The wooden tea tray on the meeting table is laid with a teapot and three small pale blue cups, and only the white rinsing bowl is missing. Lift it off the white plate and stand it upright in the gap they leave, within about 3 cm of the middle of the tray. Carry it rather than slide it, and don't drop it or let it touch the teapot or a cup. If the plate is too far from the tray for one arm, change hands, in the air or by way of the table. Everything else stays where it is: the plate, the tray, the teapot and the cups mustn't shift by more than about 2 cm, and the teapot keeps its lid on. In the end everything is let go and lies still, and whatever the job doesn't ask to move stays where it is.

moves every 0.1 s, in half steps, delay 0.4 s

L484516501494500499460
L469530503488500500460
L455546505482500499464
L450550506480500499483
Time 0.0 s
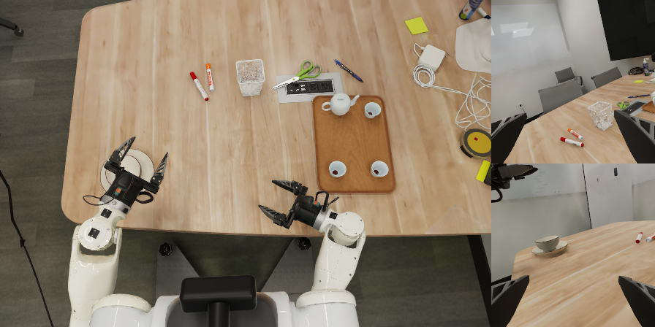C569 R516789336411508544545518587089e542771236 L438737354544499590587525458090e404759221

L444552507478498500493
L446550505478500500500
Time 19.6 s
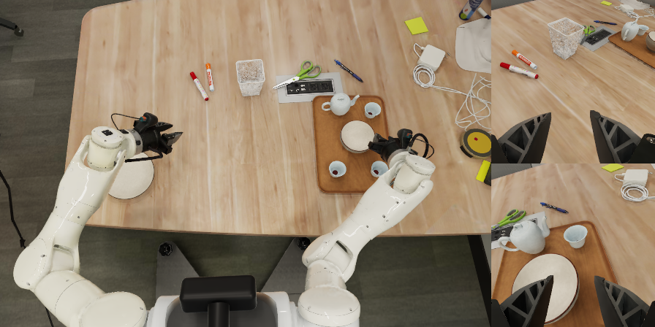C569 R609783381500565576597518485039e554760282 L448770381559563551572487432039e385733274

R500494502
R500496502
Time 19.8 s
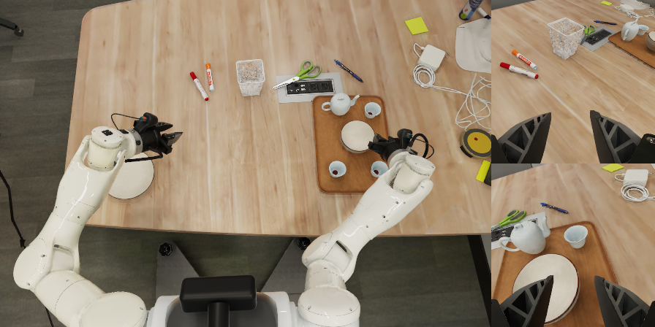C569 R609783381500565576597518485039e553760282 L448770381559563551572487432039e385733274

hold
hold
hold
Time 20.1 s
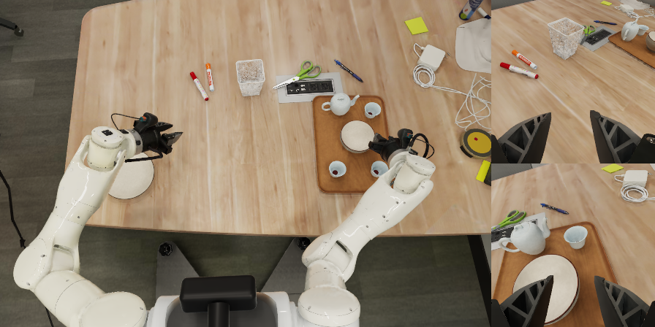C569 R609783381500565576597518485039e553760282 L448770381559563551572487432039e385733274

hold
hold
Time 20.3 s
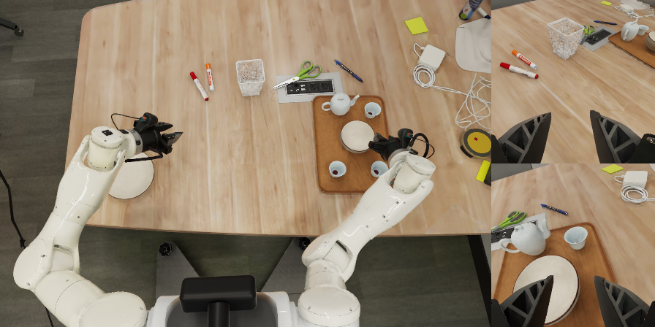C569 R609782382500565576597518485039e553760282 L448770381559563551572487432039e385733274

hold
hold
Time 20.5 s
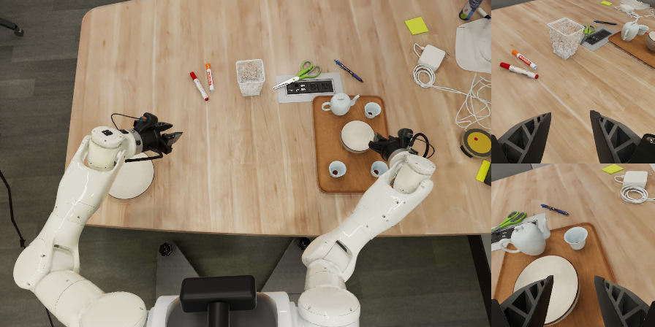C569 R609782382500565576597518485039e553760282 L448770381559563551572487432039e385733274

hold
hold
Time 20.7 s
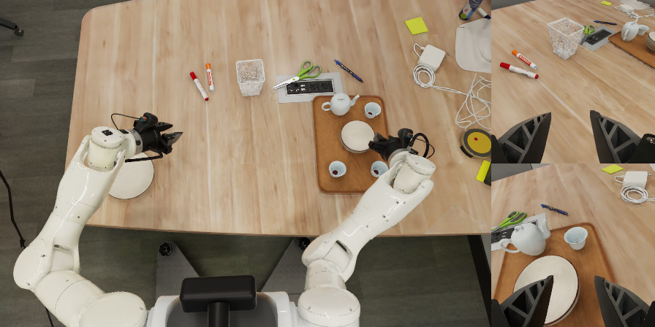C569 R609782382500564576597518485039e553760282 L448770381559563551572487432040e385733274

hold
hold
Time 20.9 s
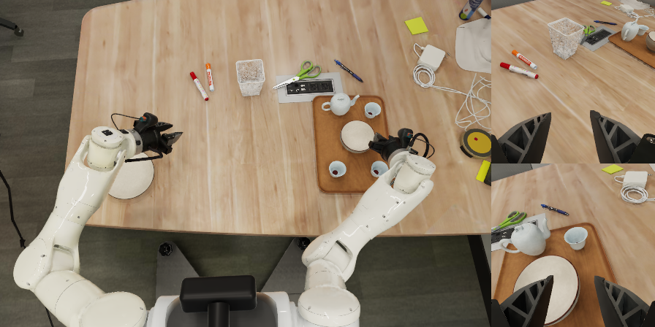C569 R609782382500564576597518485039e553760282 L448770381559563551572487432040e385733274

hold
hold
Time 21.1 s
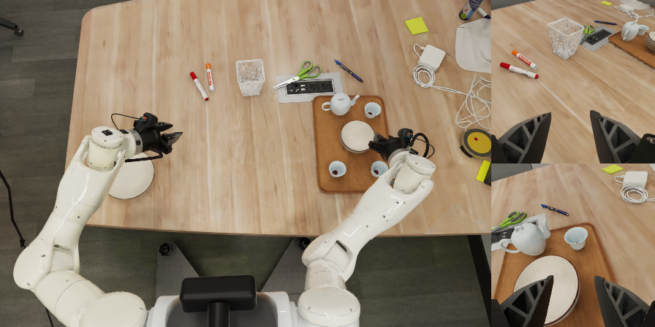C569 R609782382500564576597518485039e553760282 L448770381559563551572487432040e385733274

done
